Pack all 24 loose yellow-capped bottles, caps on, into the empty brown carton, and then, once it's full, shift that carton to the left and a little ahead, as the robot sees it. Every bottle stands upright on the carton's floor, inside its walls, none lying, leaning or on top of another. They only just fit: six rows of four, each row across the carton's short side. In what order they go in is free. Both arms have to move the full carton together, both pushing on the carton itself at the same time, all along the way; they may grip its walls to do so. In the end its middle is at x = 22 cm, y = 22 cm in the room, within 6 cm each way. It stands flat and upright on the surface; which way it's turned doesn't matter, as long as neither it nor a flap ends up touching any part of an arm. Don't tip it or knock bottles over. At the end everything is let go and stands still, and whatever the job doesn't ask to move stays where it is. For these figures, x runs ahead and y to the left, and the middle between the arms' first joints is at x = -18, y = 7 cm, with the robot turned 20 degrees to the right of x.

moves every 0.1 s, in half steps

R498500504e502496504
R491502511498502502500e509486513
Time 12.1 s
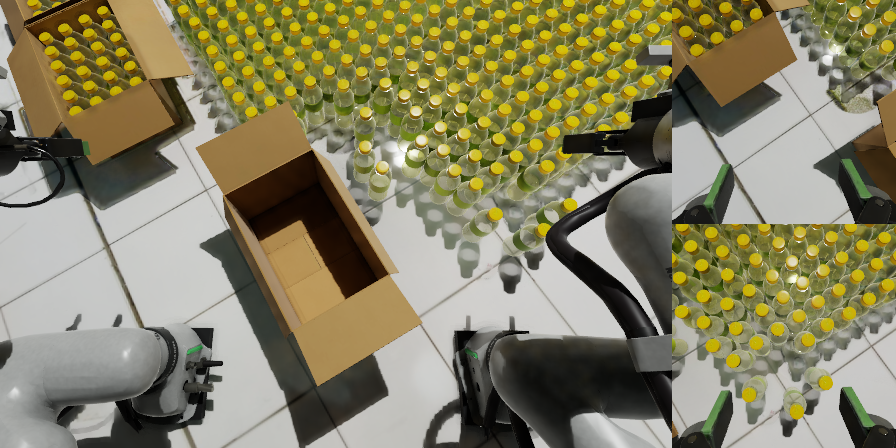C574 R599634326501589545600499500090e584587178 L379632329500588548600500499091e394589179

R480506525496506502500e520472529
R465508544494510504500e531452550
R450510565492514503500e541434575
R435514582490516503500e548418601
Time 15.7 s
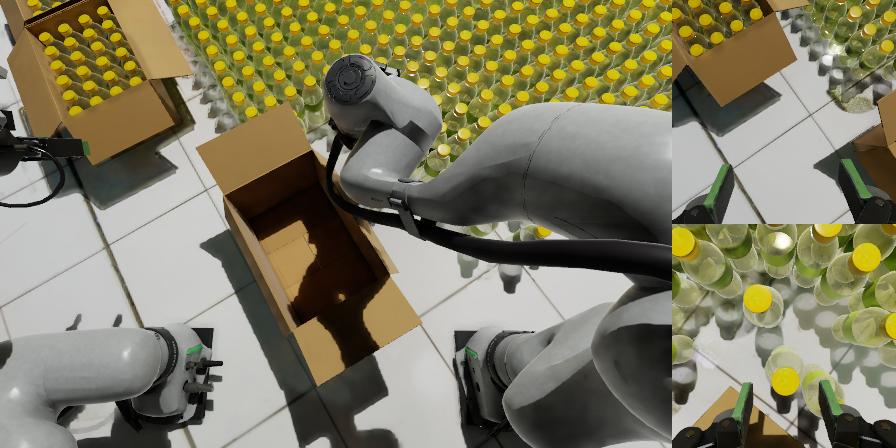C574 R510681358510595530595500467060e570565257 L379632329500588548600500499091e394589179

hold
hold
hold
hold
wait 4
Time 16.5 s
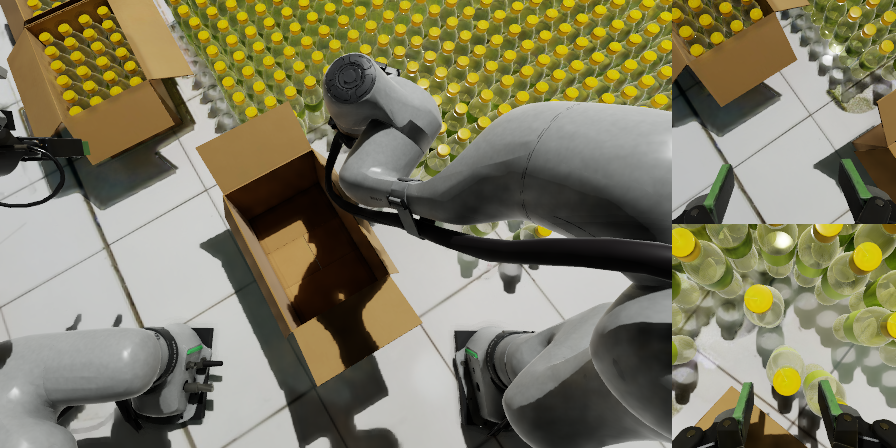C574 R510681358510595529594500467059e570565257 L379632329500588548600500499091e394589179

R500514498
R498530500
R498538502
R496542502
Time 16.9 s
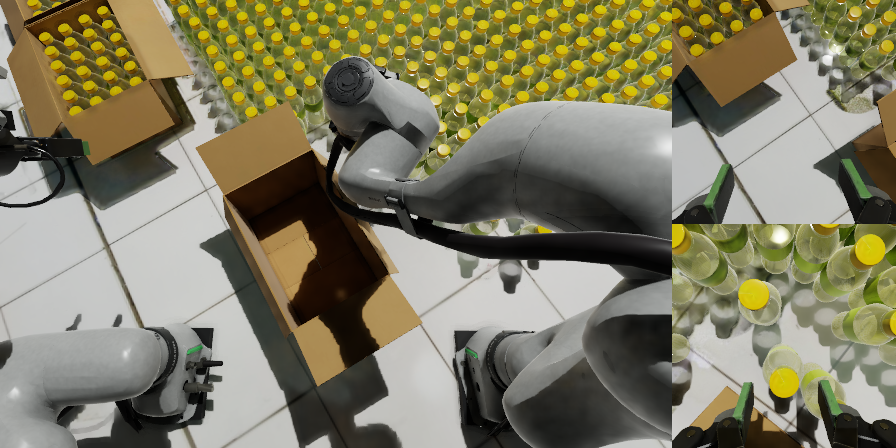C574 R510684357511596527594498467059e569566259 L379632329500588548600500499091e394589179

R494538506
R494532508
R496528508506500502500
R497526508506500502500
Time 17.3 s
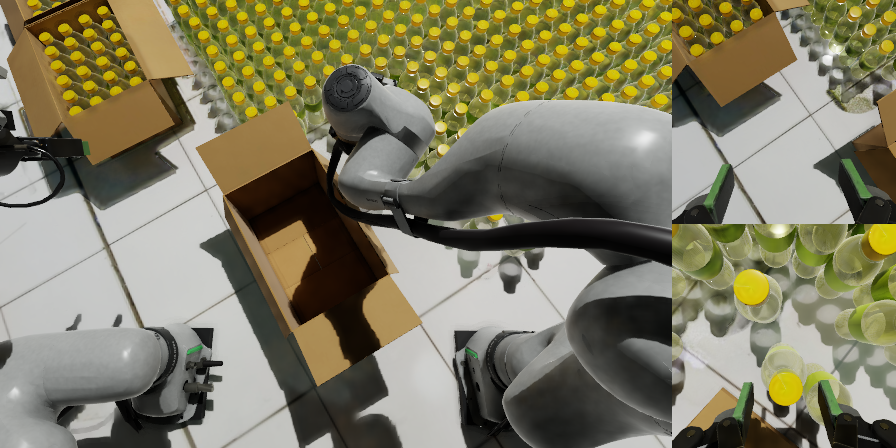C574 R510689357511596526595498468059e567567261 L379632329500588548600500499091e394589179

R498522506508500503500
R498520504508500503500
R498514502506502502500
R500510500506502502500
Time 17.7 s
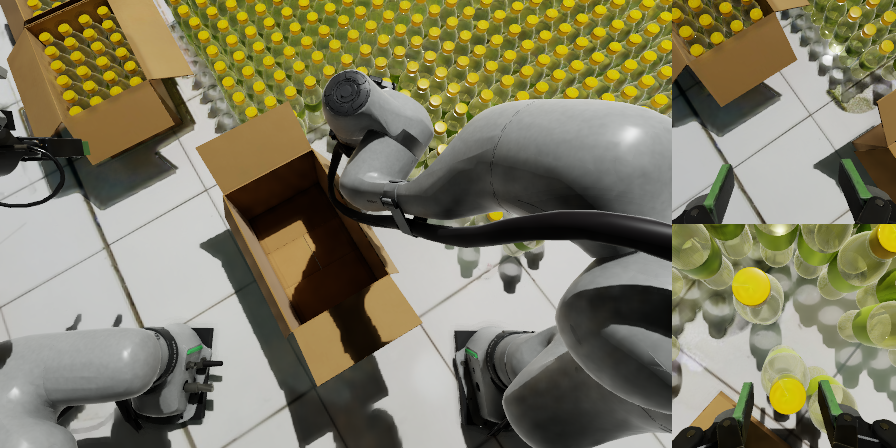C574 R510692358511596527595498468059e566568263 L379632329500588548600500499091e394589179

R500506500506502504460
R498502500506502504460
R498502500506500504460
R498502500506500502460
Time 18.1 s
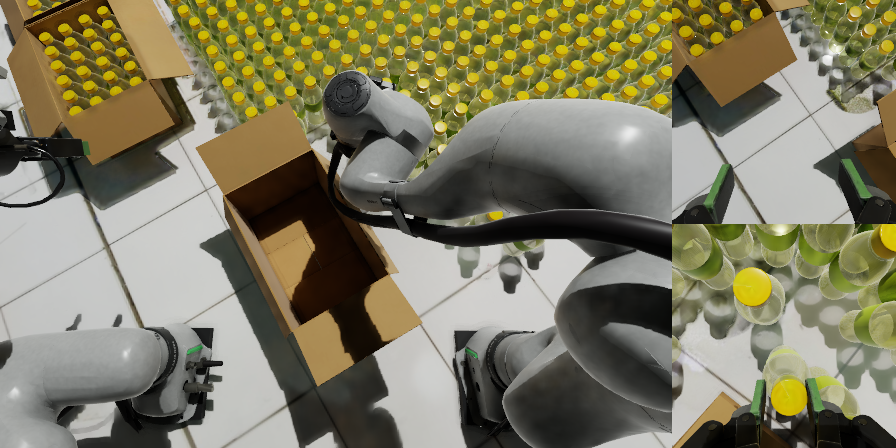C574 R510692358511596527595499468034e566568263 L379632329500588548600500499091e394589179

R502502498506500502462
R502502496504502502470
R502502496502500502470
R502502496500500500470
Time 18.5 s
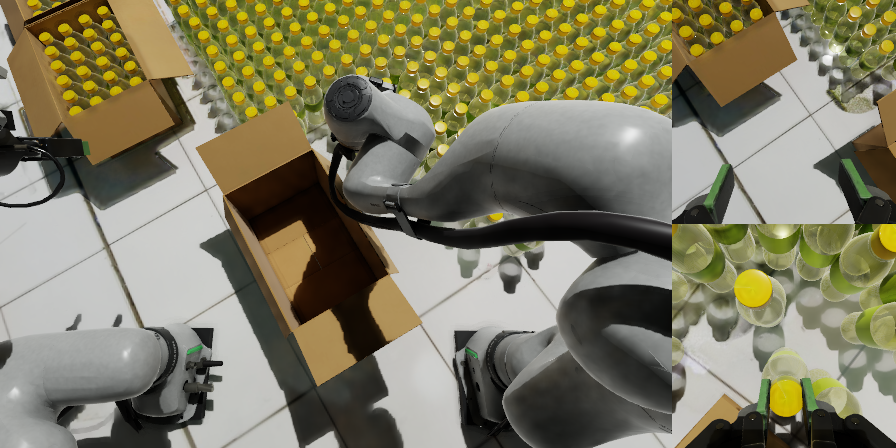C574 R510692358510595529595500467030e566568262 L379632329500588548600500499091e394589179

R502502496
R502502496
R502502496
R502502496
R502484496
R502466496
R502432496
R502398496
R502354496
